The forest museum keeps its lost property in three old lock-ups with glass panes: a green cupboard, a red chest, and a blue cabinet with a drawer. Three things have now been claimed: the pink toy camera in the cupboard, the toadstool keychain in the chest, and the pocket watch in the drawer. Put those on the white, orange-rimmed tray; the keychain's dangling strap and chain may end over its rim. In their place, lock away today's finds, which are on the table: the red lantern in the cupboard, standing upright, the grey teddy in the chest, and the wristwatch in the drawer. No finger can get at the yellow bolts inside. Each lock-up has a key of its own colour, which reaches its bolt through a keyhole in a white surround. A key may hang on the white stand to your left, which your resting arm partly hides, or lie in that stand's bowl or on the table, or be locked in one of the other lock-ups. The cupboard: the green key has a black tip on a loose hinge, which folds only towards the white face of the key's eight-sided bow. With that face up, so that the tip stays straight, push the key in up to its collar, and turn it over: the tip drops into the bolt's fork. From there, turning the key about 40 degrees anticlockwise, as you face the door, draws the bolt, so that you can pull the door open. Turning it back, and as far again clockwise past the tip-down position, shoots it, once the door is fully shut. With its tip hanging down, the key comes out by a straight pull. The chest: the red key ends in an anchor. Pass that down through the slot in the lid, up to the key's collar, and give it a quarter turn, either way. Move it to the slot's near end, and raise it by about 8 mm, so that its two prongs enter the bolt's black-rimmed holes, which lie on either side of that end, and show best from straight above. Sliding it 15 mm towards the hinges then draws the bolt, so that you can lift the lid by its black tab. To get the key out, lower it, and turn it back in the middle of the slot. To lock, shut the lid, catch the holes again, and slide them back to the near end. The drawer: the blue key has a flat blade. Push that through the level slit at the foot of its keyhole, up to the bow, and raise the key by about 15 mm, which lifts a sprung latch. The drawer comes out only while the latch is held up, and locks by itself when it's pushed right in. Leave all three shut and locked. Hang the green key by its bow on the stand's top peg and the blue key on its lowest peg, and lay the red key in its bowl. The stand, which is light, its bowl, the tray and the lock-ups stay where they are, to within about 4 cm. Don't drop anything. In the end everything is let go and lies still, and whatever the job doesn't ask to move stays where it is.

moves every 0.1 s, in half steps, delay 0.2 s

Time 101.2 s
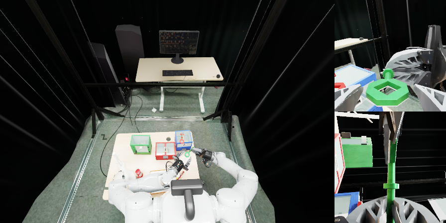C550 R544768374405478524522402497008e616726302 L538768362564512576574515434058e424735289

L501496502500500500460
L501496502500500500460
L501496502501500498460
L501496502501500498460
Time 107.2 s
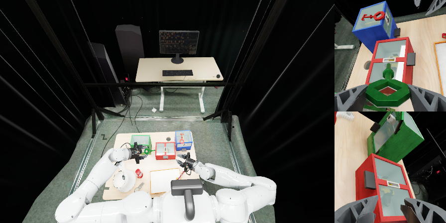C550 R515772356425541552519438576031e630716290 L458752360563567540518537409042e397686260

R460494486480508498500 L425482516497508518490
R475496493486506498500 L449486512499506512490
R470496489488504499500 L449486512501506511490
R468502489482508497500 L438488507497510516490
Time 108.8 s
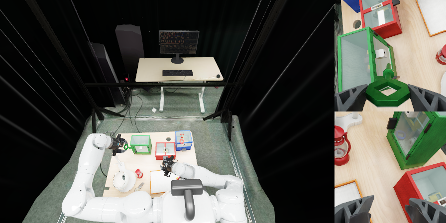C550 R485775344442569543538477589042e598742300 L420744364543587523486532406042e397691269

R431512478488510499500
R431514478488510499500
R432516476486512498500
R451514482490508499500
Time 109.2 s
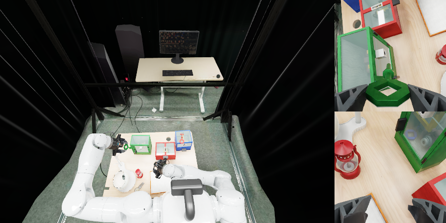C550 R472778340447574541546485587047e583744306 L420745364543587523486532406042e397691269

R451514482490508499507
R442518479488512499507e430502498
R431516472485512500500e423496501
R453512484492508498500
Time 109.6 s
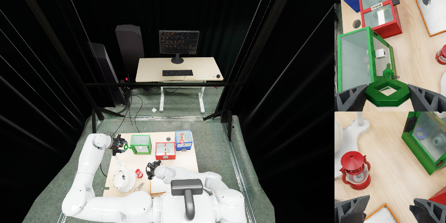C550 R461781337451577540553491584052e569747305 L420745364543587523486532406042e397691269

R460510488494506498500
R465512486492508500500e460486509
R467510486492506500500e464482517
R474506497497504497500
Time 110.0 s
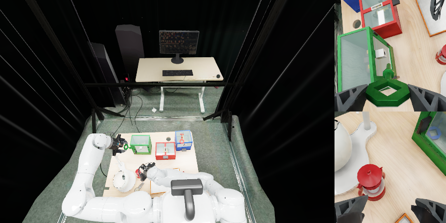C550 R451783333453580538559496581054e557746305 L420745364543587523486532406042e397691269

R479506494
R481506493496504499500e482480520
R487506494e487476530
R491500504501502498500
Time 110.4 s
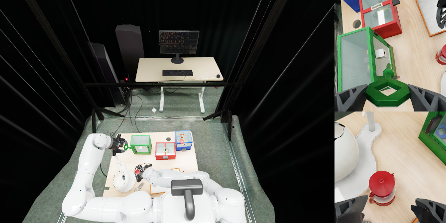C550 R445785330455582536562500578054e551743307 L420745364543587523486532406042e397691269

R492504500
R490504497e491484516
R491504495496502499500e490480520
R491502502
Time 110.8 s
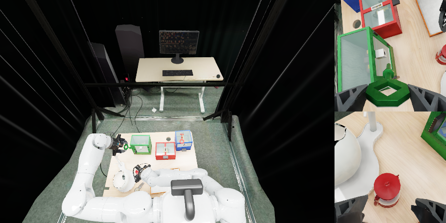C550 R443785330456582536563499578054e549740309 L420745364543587523486532406042e397691269

R493502502
R498502499
hold
hold
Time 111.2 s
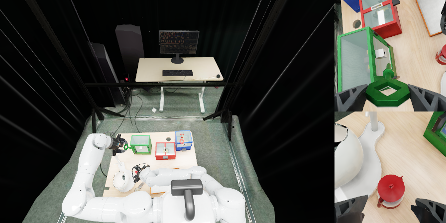C550 R442785330457583536563500577054e547738311 L420745364543587523486532406042e397691269

R492520506500500500506
R486536513500500500506
R490534514
R490526512
R489522509
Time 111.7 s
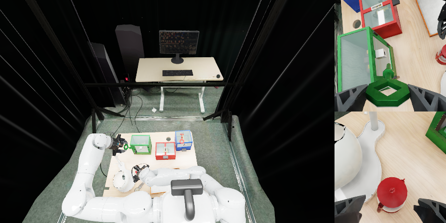C550 R440789332456583536563500577059e546738311 L420745364543587523486532406042e397691269

R491520508
R494514505e495490509
R496512505e495490509
R496510507
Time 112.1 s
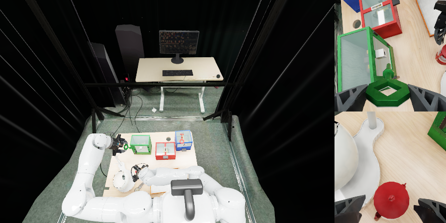C550 R438793333457583536564500577059e544737311 L420745364543587523486532406042e397691269

R496510505
R495510503
R494510505
R496508505
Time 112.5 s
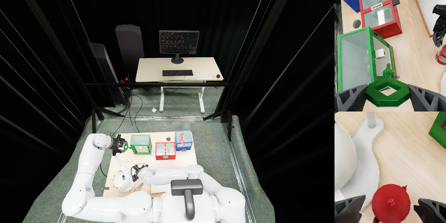C550 R437795334457583536563500577059e543735312 L420745364543587523486532406042e397691269

R497506503
R499504502
hold
hold
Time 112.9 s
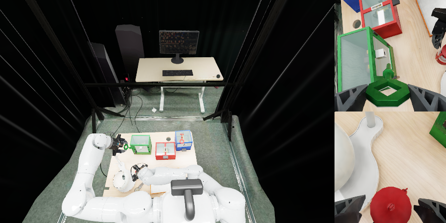C550 R436797335457583536563500577059e542735312 L420745364543587523486532406042e397691269

hold
R500502500499500502460
R500502500500500500460
R502502501498500499460
R502500501498500499464
